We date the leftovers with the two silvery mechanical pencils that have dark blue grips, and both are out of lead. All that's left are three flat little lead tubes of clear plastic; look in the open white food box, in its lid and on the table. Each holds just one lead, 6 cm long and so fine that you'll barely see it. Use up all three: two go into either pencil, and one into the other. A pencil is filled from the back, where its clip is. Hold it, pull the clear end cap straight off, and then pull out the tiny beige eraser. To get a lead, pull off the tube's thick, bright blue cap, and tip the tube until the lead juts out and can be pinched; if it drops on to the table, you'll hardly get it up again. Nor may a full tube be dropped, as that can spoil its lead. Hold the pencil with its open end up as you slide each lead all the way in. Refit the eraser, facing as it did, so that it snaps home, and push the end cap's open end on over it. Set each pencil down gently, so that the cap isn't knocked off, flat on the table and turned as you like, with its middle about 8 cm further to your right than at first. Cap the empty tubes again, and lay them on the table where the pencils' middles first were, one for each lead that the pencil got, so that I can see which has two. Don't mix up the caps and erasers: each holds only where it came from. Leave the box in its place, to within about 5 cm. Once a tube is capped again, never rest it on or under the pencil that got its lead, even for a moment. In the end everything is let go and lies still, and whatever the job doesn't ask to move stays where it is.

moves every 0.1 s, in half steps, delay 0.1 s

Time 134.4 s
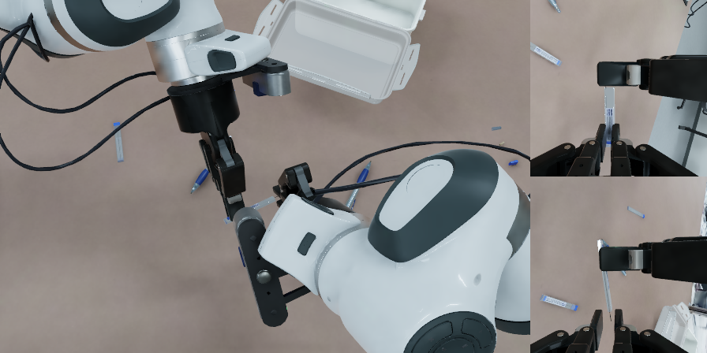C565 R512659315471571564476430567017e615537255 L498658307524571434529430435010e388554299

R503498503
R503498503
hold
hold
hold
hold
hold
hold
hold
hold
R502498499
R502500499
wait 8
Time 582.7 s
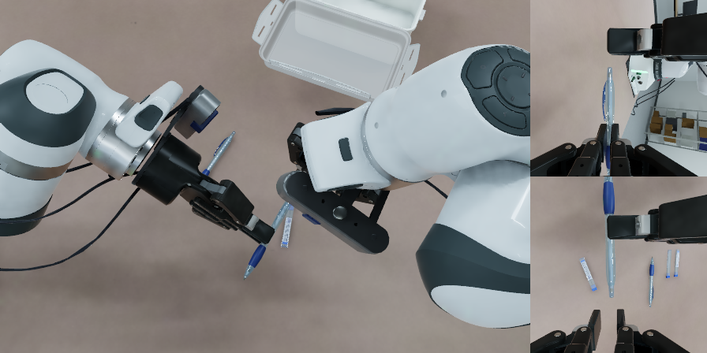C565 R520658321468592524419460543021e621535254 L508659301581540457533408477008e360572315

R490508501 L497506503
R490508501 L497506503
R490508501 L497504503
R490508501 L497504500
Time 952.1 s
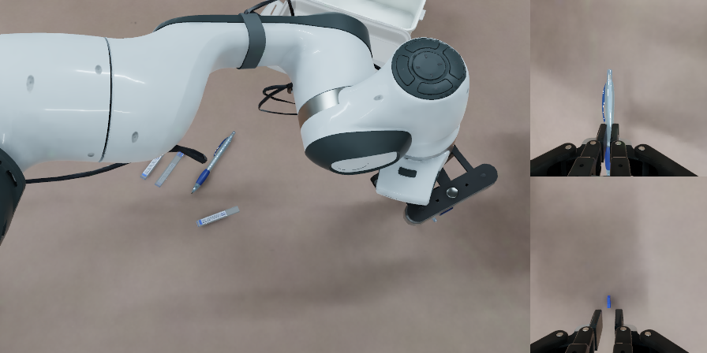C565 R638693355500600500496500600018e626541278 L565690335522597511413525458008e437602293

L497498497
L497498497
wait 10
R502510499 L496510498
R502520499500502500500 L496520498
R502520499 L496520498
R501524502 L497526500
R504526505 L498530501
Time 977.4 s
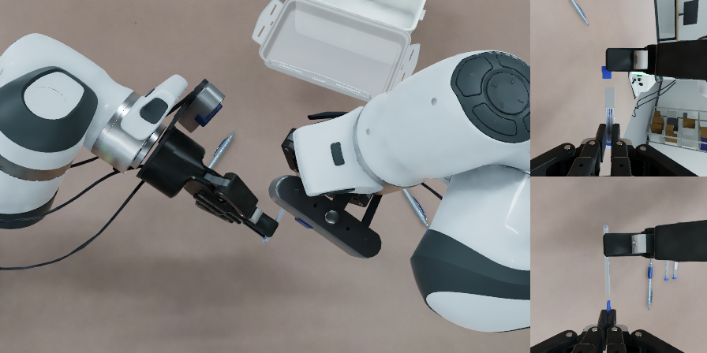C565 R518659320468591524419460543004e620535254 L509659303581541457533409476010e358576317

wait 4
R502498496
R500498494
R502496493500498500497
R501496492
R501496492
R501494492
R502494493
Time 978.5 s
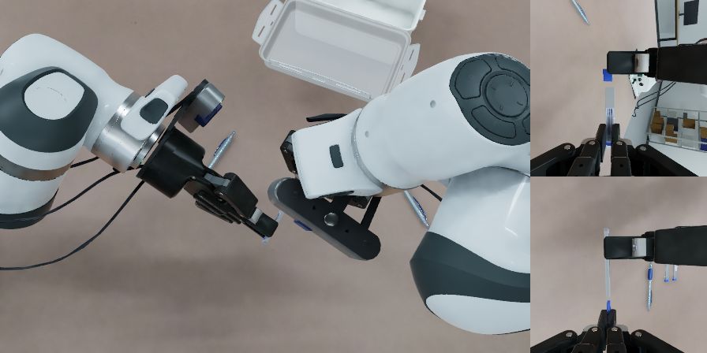C565 R518659319467591524419460543004e620535254 L509659303581541457533409476010e358576317

R503494495
R503494495
R503494495
R503494495
R503494495
R503496495
R505496496
R503498497
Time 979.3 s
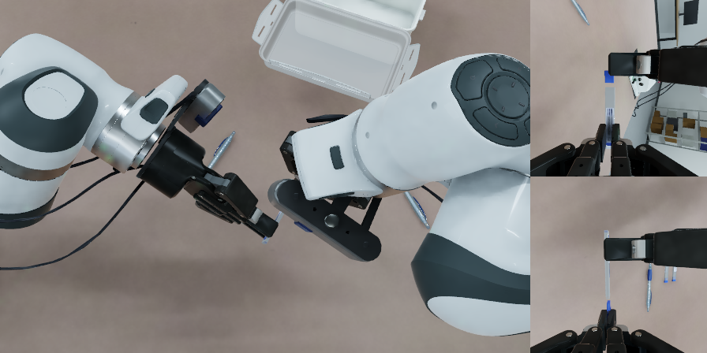C565 R518658319467591524419460542004e620535254 L509659303581541457533409476010e358576317

hold
hold
hold
hold
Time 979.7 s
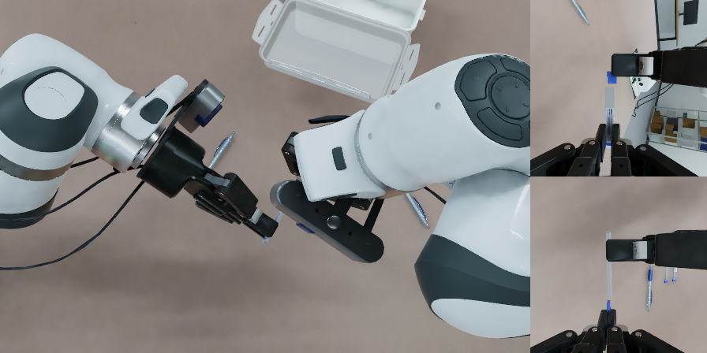C565 R518658318467591524419460543004e621535253 L509659303581541457533409476010e358576317

hold
hold
hold
hold
R498502501
R497502503
R497502503
R497502503
R497502503
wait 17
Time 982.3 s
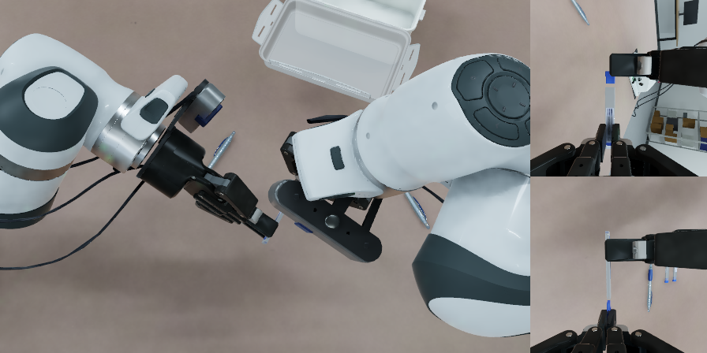C565 R518658319467591524419460543003e620535254 L509659303581541457533409476010e358576317

hold
hold
hold
R500500497
R499500496500498500497
R499500496
R499500496
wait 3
R500500497
R499500496
R498500494
R496500493
R496500493500498500497
R498500494
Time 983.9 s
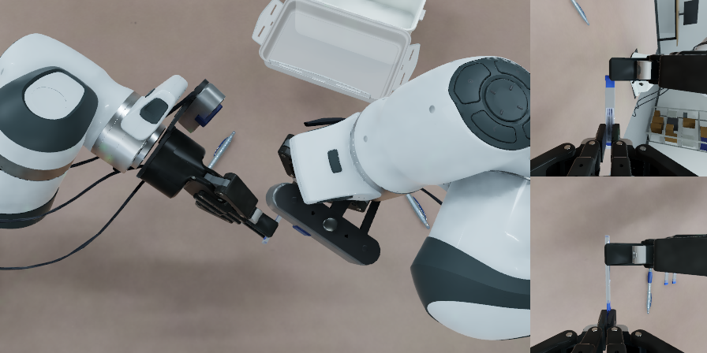C565 R517658318467591524419460542003e620535254 L509659303581541457533409476010e358576317

R499500496
R499500496
R499500496
R499500496
R499500496
R499500496
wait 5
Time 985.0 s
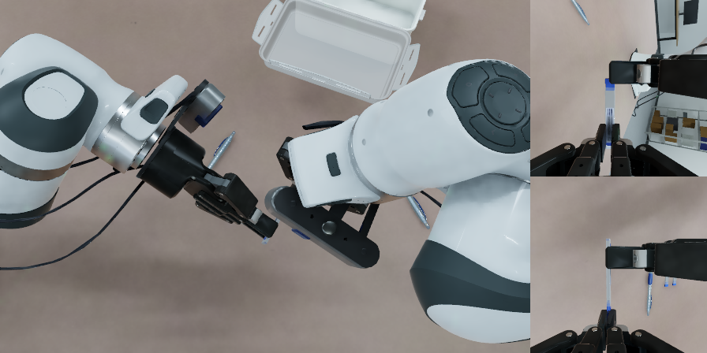C565 R517658317467592523418460541003e620535253 L509659303581541457533409476010e358576317

hold
R504498505
R504498505
R503498503
R501498502500498500497
R500498497
R499498496
R499498496
R499498496
R499498496
R499498496
R499498496
R499498496
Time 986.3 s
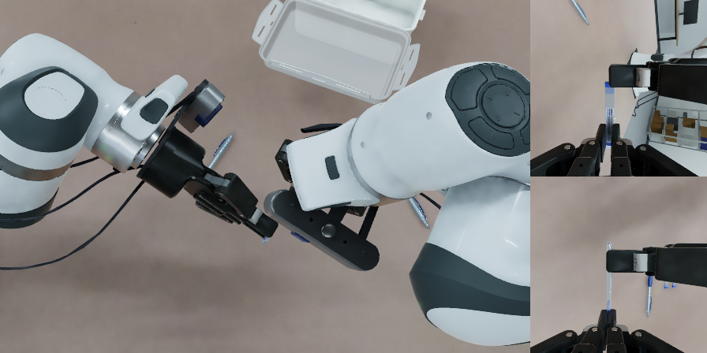C565 R516658316467592523418460541003e620535253 L509659303581541457533409476010e358576317

R499498496
R499498496
R499498496
R499498496
R499498496
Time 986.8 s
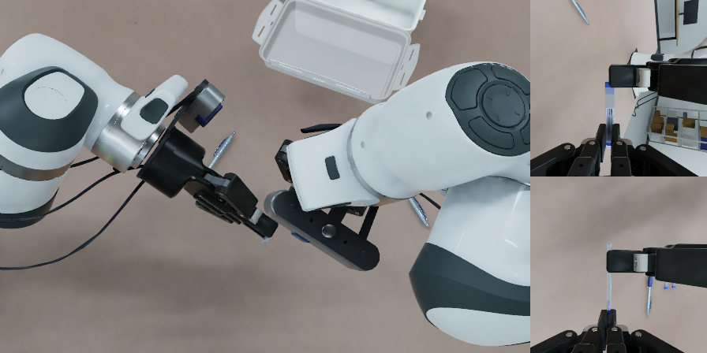C565 R516658316467592523418460540003e620535253 L509659303581541457533409476010e358576317

R499498496
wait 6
R500498497500500500517
R500498497500500500517
R500498497500500500517
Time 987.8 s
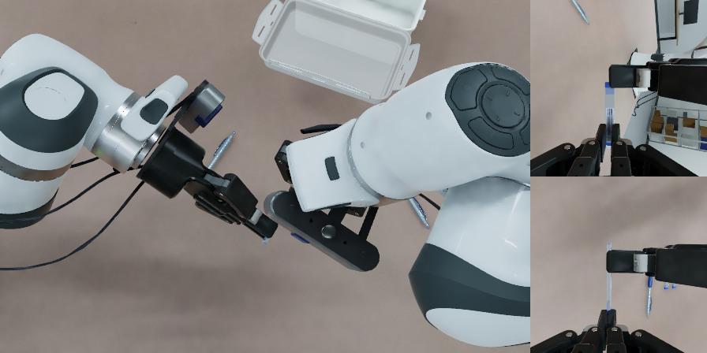C565 R516658316467592523418460540009e620535253 L509659303580541457533409476010e358576317

R503500503500500500506
R508502509
R510504512
R510504512
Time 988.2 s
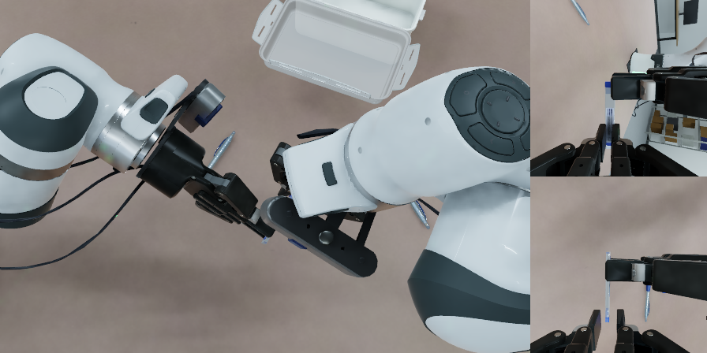C565 R515658314466591522417460540021e620535253 L509659303581541457533409476010e358576317

R509504511
R508504509
R507504505
R504504502
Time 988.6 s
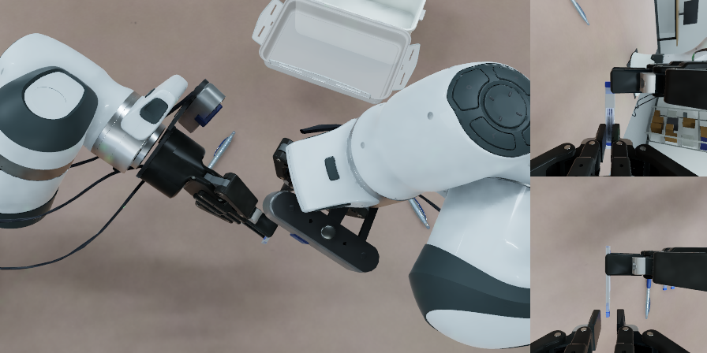C565 R516658315466591523418460540021e620535253 L509659303581541457533409476010e358576317

R511502519
R521500540
R539498562500506500500
R553498573502512499500
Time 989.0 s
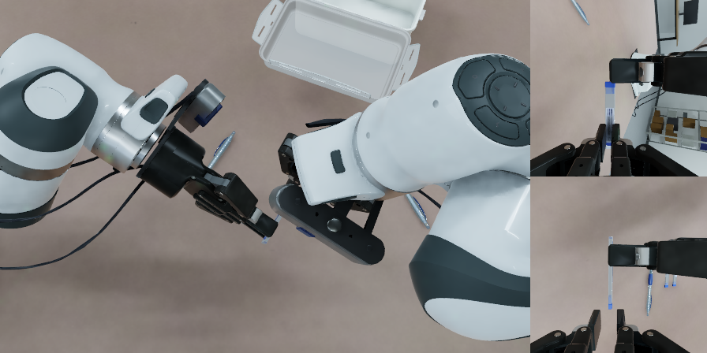C565 R518658319467592523418460540021e621535254 L509659303581541457533409476010e358576317

R545498556502512499500
R555500540505522496540
R566502528505530493540
R582504523506542492539
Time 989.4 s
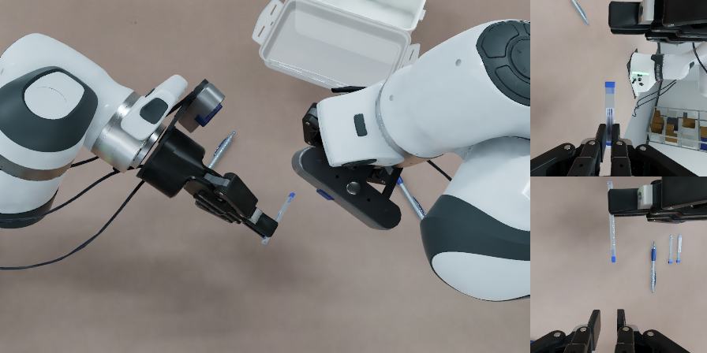C565 R526659328470592526421461546028e622535255 L509659303581541457533409476010e358576317

R590502521508548491527
R595498520508550491514
R594498518509550492500
R592496519511550491500 L507504505505506503500
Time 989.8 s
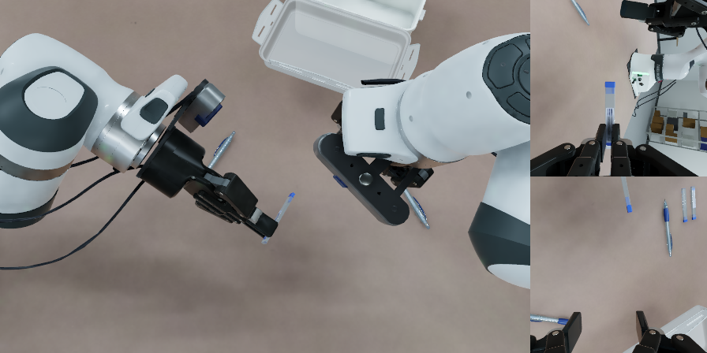C565 R539661333483592534431464563061e625534254 L509659303581541457533409476010e358576317

R592498519511550491500 L513510510512512505500
R590500521509548492500 L521514519520520512500
R592500522508544494500 L526522522527528517500
R578500521506536495500 L525526523527528519500
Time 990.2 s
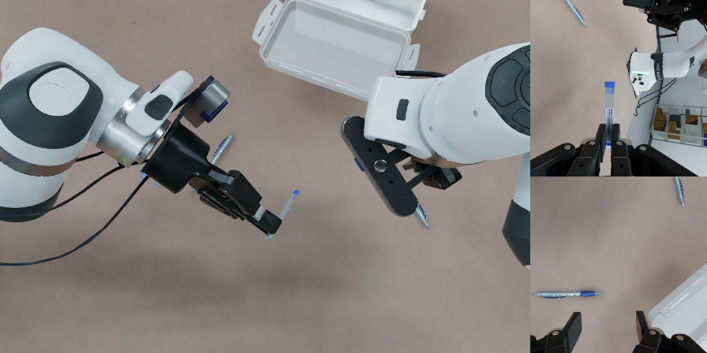C565 R553662336497592539447466578061e629534252 L510660304579542455532410471010e361575317

R581500521503530497500 L525524526529526522500
R582500523500528500500 L522522526529526522500
R589502525498526501500 L520522527529526522500
R593502524494524502500 L517522530529526522500
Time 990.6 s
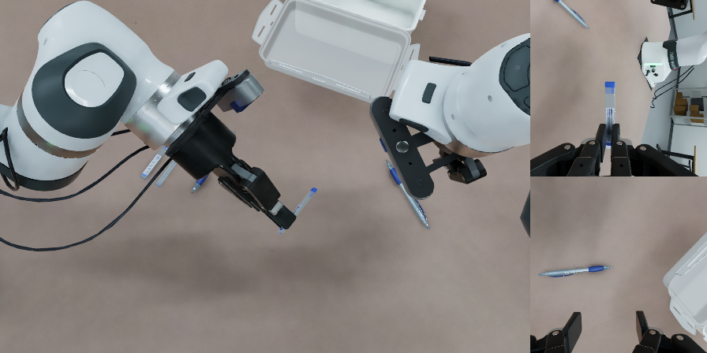C565 R566663340506592538459468585061e631533251 L515662307571552452532416457010e371569314

R593504521491522502500 L519522531529526522500
R589504519488518505500 L517520533529526522500
R589504519487514506500 L517520533528526521500
R588506520485512507500 L517518533528524521500
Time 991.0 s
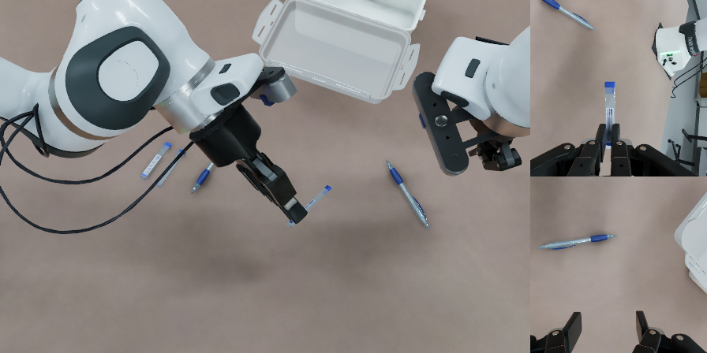C565 R581665344509594532469473591061e634533251 L518665311561563452532425442010e382565310

R589506522484510509500 L517518533528524521500
R589506522484508509500 L516518531528524521500
R587506523484508509500 L514518532528524521500
R586506522484508509500 L516516534528524521500
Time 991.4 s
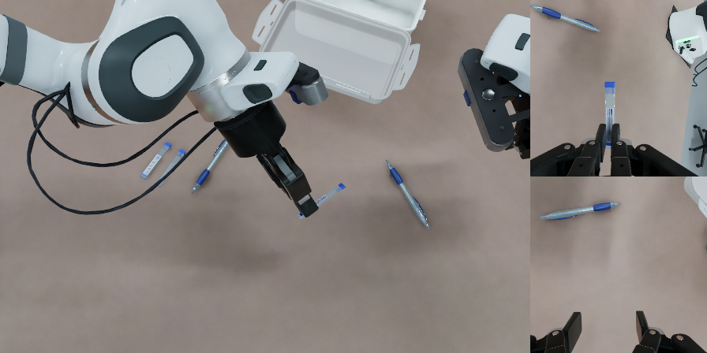C565 R595667347508597522475481595061e637533252 L522668314551573454529435429010e391564307

R586508522482508507500 L514516535528524521500
R587508526482508507500 L515516537526524522500
R587508532482508507500 L514516538526524522500
R586506540482508507500 L515516537528524521500
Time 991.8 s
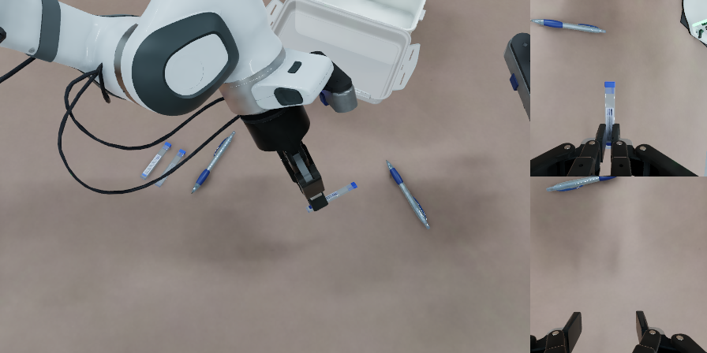C565 R609669348503599511480490597061e639533253 L526670317540581458523447419010e399564305

R588510546483508504500 L517518538527524519500
R591514552481508503500 L517520536527522519500
R566514547487506497500 L522524542529526522500
R540512542493504495500 L527530545532530523500
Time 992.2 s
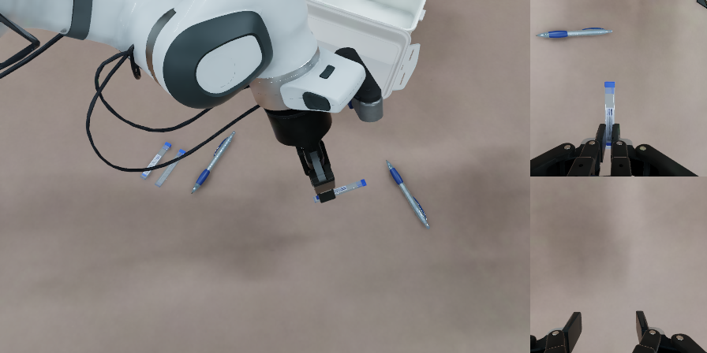C565 R622670350497600502484498599061e641534255 L528672321530589466516460410010e407566302

R517510533496502493500 L534534550533532524500
R503508526498500494500 L540536550536532524500
R501506523 L541538552536532524500
R499504524 L541538555538534523500
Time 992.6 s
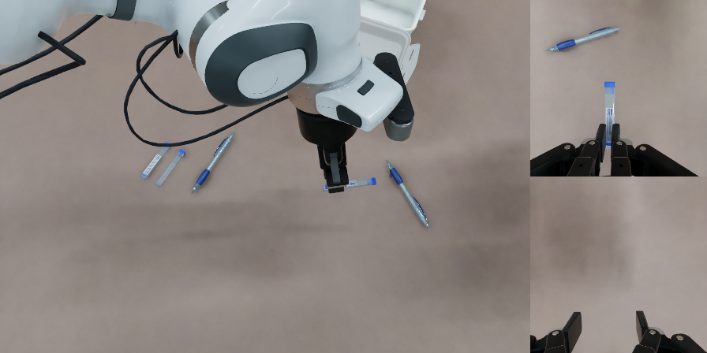C565 R625671352498600500485500599061e639534258 L532674326516596478503477403010e416570299

R500504521 L539544556536534524500
R500504516 L536552558535534523500
R499504508 L526568549527526519500
L517576538519516513500
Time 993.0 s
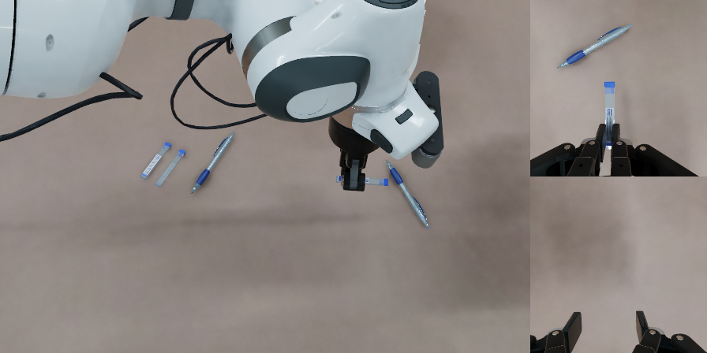C565 R625671355500600500485500599061e637534260 L538679331505600494489494401010e426578295

L507568530511510509500
R499496496 L499560527508506506500
R499496496 L498548528507504505500
R499496496 L499542527508504504500
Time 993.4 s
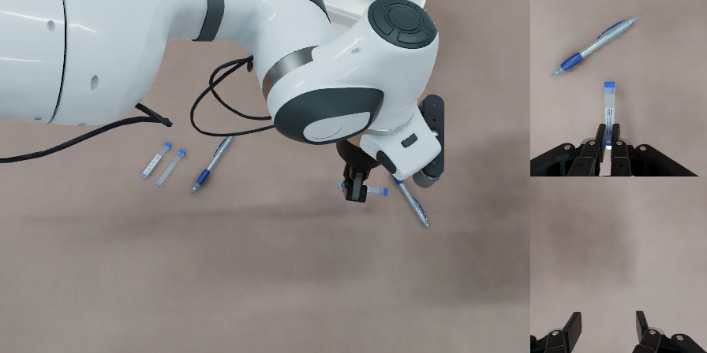C565 R625672356501600499484501599061e636535262 L540689332501600497485497401010e431585294

R499496496 L501532523508504504500
R499496496 L501528520507504502500
R499496496 L503526519507504502500
R499496496 L503524519508504504500
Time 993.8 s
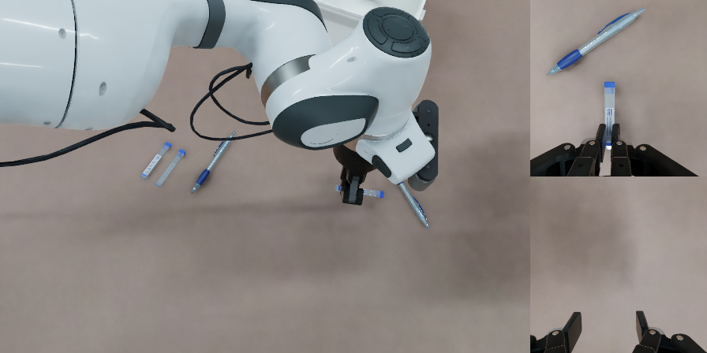C565 R625672356501600499484501599061e636535262 L539693333501600497485497401010e431588295

R499496496 L501524520508504504500
R499496496 L503524519508504504500
R499496496 L503522519508504504500
R499496496 L503522519508504504500
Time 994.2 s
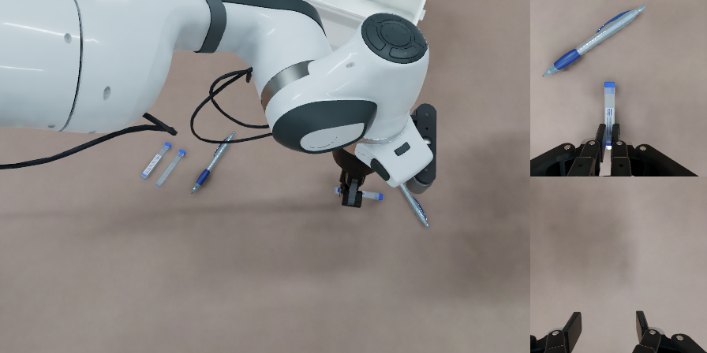C565 R625672356501600499484501599061e636535261 L539695333501600497485497401010e432589295

R499498496 L501520520508504504500
R500498494 L501518520507504502500
R502500496 L501516520507504502500
R502502496 L501512520508504504500
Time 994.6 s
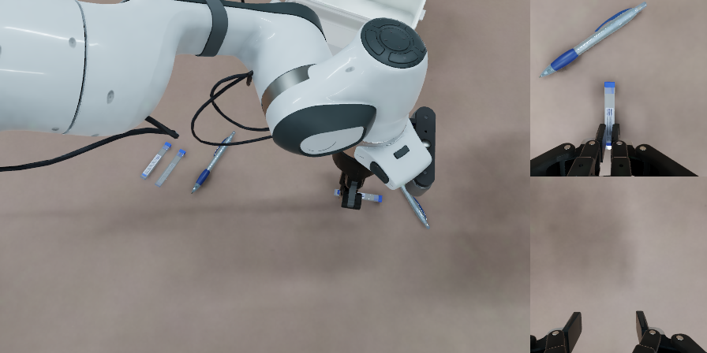C565 R625671355500600499484501599061e636534261 L539696333501600497485497401010e432589295

L501510520508504504500
L501510520508504504500
L501510520508504504500
L500510516505502503500
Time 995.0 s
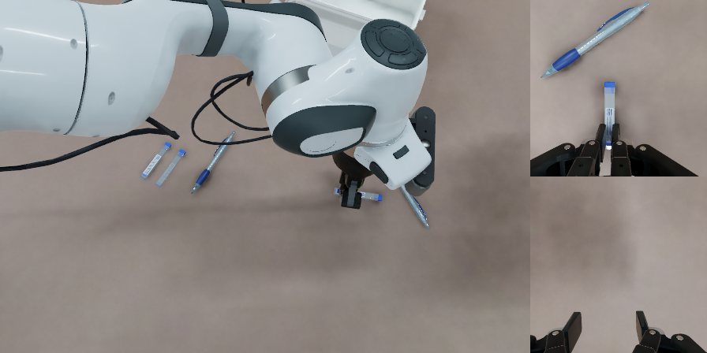C565 R625671355500600499484501599061e637534261 L539697334501600498484498401010e432590295

L501508510
L498504504
L498500501
L494496500
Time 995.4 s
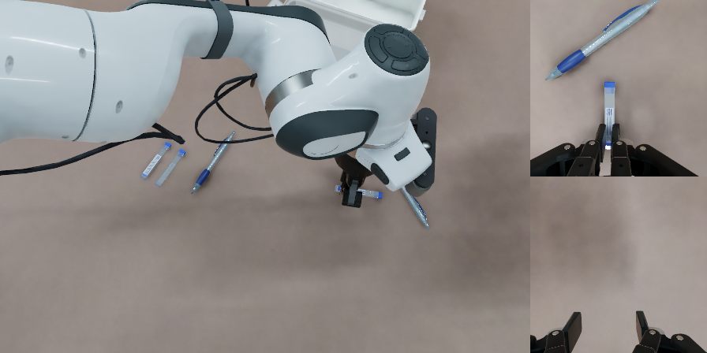C565 R625671355500600499485501599061e637534261 L540698335501600500484500401010e433592294

L494496500
L496498498
L496498498
L497498497
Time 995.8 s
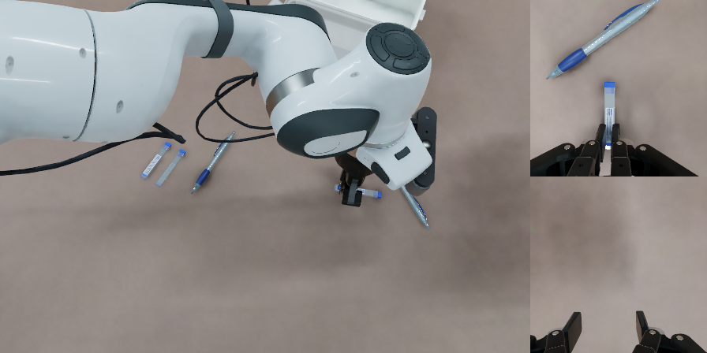C565 R625671355500600499485501599061e637534261 L540698335500600500484500401010e434592294

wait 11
L499498498500500500507
L497496497500500500507
L497472497500500500507
L496450498
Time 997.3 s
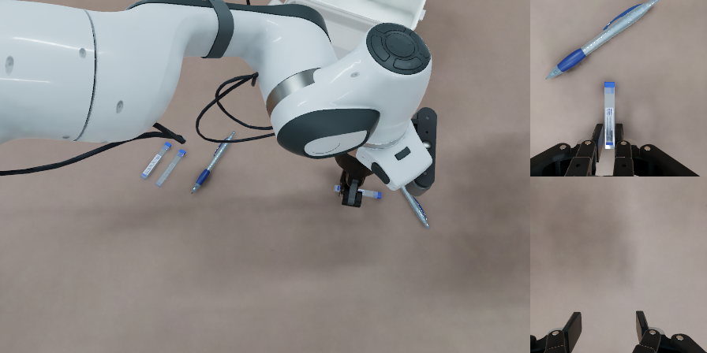C565 R625671355500600500485500599061e637534261 L540698335500600500484500401017e433591294

L479422500
L460404499
L431414498497500500540
L407432495496498501540
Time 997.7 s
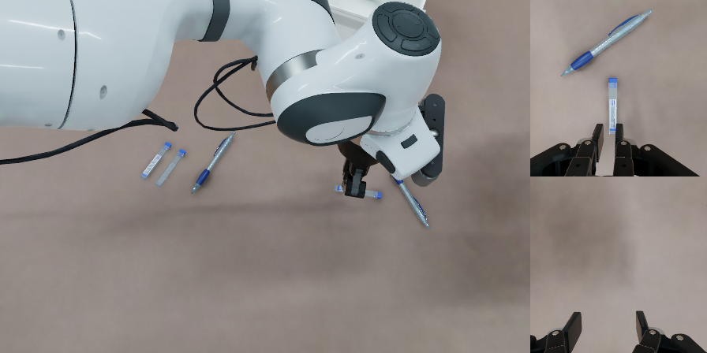C565 R625671355500600500485500599061e637534261 L539688336500600502483502401017e431585294

L396452491496498501540
L392466489496498498530
L395470487497500497518
L399472486496500495506
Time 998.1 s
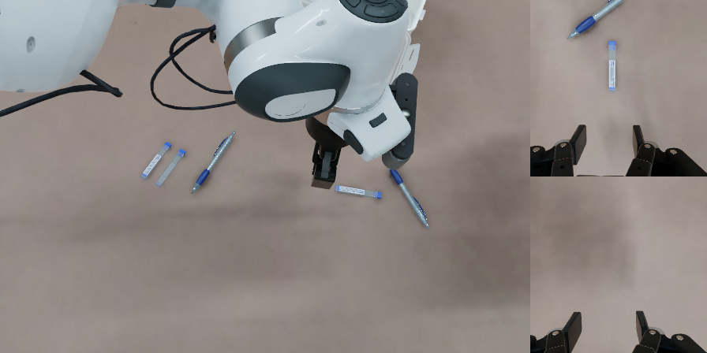C565 R625671355500600500485500599061e637534261 L526679337498600501483501401057e422572295

L399468486
L400464487
L404464489
L404462492
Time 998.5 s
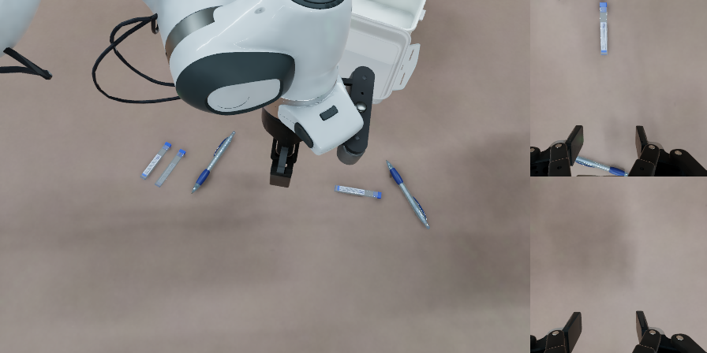C565 R625671355500600500485500599061e637534261 L512675336497600500483500401060e412560293

L407462492
L413462492500498494500
L437470493500498494500
L448472494499498493500
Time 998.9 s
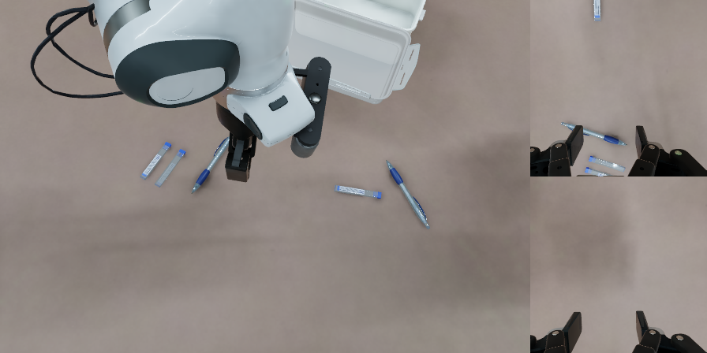C565 R625671355500600500485500599061e637534261 L498671335497600500483499401060e403552289

L458476494499498493500
L465478496499500493500
L470480499499498493500
L477480501501498492500
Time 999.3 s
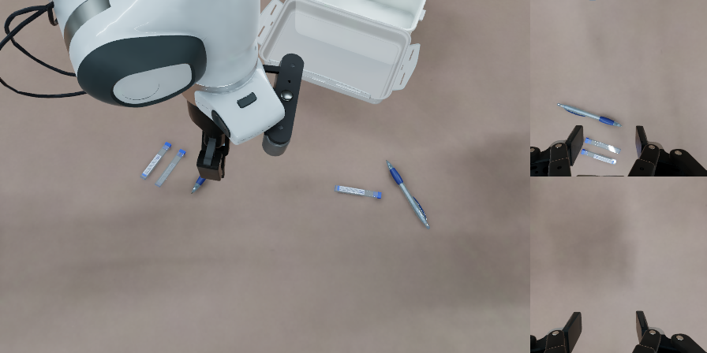C565 R625671355500600500485500599061e637534261 L490669334496600500483499401060e398547285

L483480501501498492500
L488482502501498492500
L490482501501498492500
L491482502499500490500
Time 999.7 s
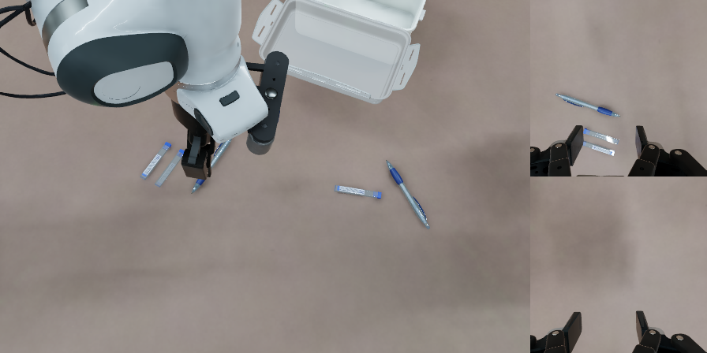C565 R625671355500600500485500599061e637534261 L486667334496600500483500401060e396544282

L493482504499500490500
L497484505499498493500
L501486504501498492500
L508488504501498492500
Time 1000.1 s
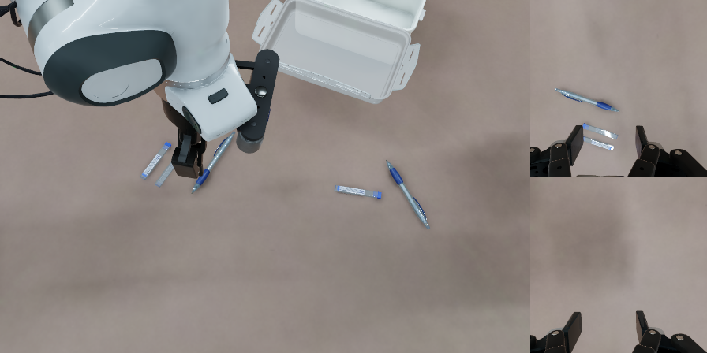C565 R625671355500600500485500599061e637534261 L483666334496600500483499402060e395543281

L510488502499498493500
L511488504499498493500
L511488504499498493500
L509488505499498493500
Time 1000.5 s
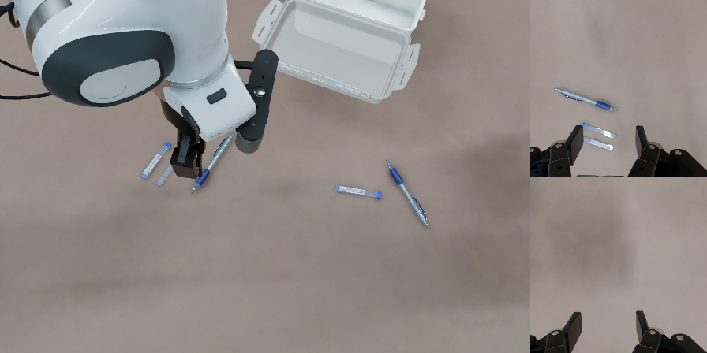C565 R625671355500600500485500599061e637534261 L484666334497600500483499401060e394543280

L507492505
L503496503
hold
hold
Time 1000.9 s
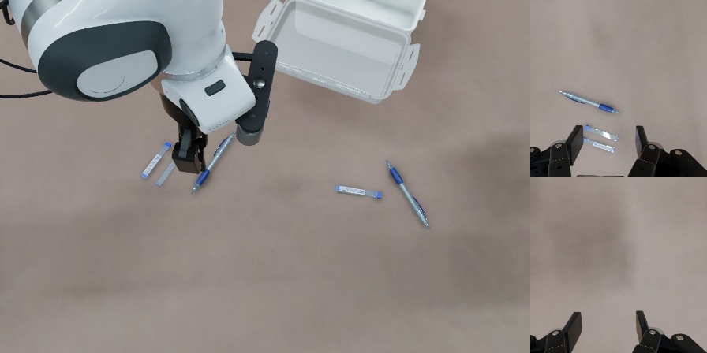C565 R625671355500600500485500599061e637534261 L485665335500600500484500401060e394543280

L500502497
hold
hold
hold
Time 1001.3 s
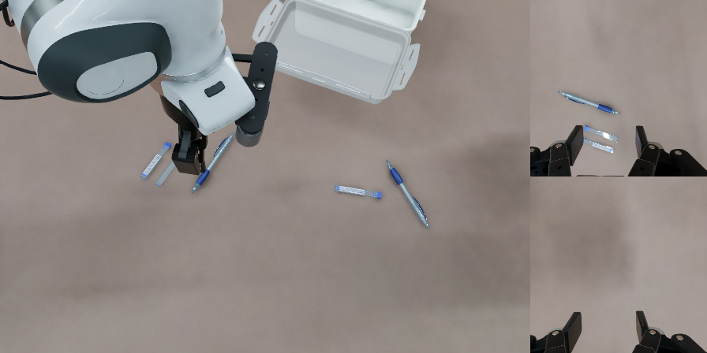C565 R625671355500600500485500599061e637534261 L485665335500600499484499401060e394543280

hold
hold
hold
hold
